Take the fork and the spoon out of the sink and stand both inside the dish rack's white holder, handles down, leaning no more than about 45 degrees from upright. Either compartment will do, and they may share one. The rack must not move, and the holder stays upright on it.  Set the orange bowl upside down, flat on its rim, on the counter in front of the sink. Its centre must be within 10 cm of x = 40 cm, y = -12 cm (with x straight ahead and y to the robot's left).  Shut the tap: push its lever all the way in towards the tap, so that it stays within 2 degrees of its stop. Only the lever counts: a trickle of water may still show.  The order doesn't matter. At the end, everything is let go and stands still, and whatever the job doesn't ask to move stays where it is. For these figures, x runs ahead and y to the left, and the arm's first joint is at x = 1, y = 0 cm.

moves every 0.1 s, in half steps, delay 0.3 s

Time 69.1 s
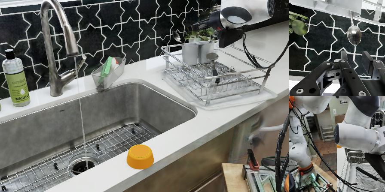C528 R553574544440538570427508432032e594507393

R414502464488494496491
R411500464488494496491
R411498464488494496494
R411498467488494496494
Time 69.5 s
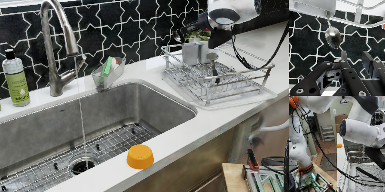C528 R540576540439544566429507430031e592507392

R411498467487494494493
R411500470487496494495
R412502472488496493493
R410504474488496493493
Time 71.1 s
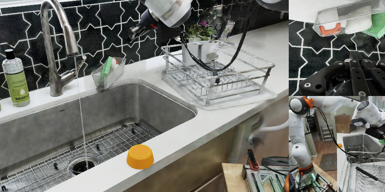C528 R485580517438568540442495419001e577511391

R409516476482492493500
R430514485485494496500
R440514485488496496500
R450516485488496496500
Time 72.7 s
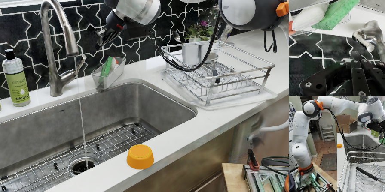C528 R457584505441577523449486415000e563519394

R491508498
R491508498494498501500
R493506499
R496504502
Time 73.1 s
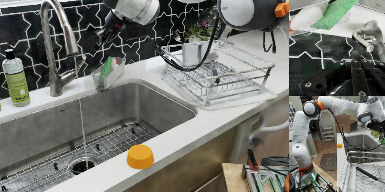C528 R456584504441577523449486415000e563519395

R499500504
hold
hold
hold
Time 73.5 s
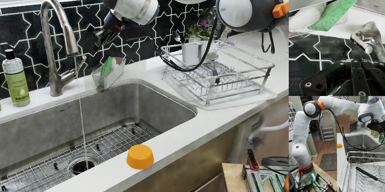C528 R455585504441578521449485415000e562520395

hold
hold
hold
hold
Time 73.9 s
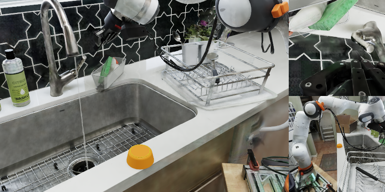C528 R455585504441578521450484415000e562520396

hold
R483524502
R465546505502498501500
R454558509
R449562515
R457542512506498502500
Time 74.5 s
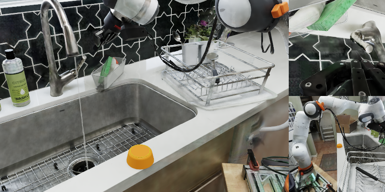C528 R454586504440578520450483415000e562520396

R465520505509498502500
R474500497509498502500
R481488492509500502500
R483486486509500502500
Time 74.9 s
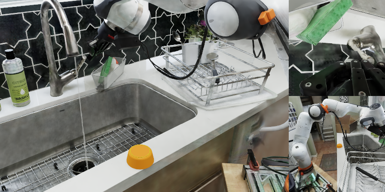C528 R448595503440578517450481415000e557524398

R482486481509500502500
R488490483507500501500
R493490487507502501500
R496492486
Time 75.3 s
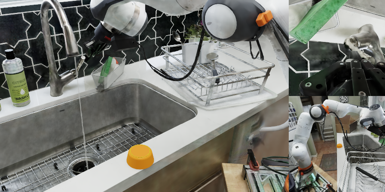C528 R445595501440578518451482415000e556525398

R496492486
R508488499
R522484510
R540450511503500500521
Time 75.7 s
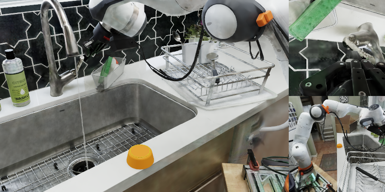C528 R445594501439577519451482415000e556525398

R556414514503500500521
R570386513501500498537
R579374504500498497529
R564410497498498496520
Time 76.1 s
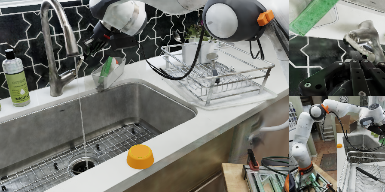C528 R445591503439576520451483415007e557524398

R546452494498500496511
R531492494498500493500
R522514495498500493500
R521518494498500493500
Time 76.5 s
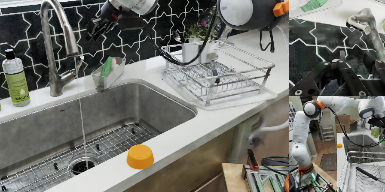C528 R452573505437575521451483414039e563519396

R519514495498500493500
R517508495
R513502497
R510496498
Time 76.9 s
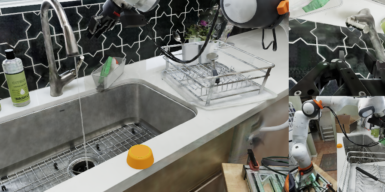C528 R454573504438576520451483414040e565518396

R507494498
R503496497
R500498497
hold
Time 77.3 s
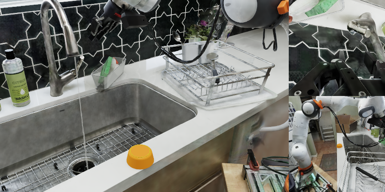C528 R455574504439577520451484414040e565518396

hold
hold
hold
hold
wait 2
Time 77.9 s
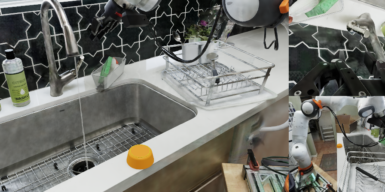C528 R456574504439577520451483414040e566518395

hold
hold
hold
hold
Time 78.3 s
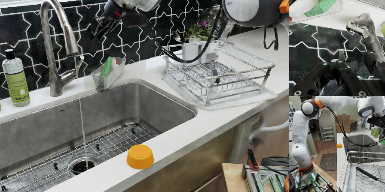C528 R456574504439577520451483414040e566518395

hold
hold
hold
hold
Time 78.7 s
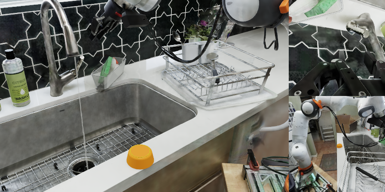C528 R456574504439577520451483414040e566518395

hold
hold
hold
hold
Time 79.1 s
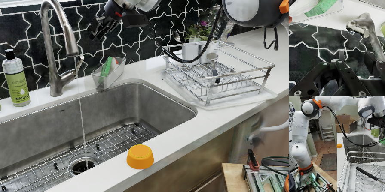C528 R456574504439577520451483414040e566518395

done
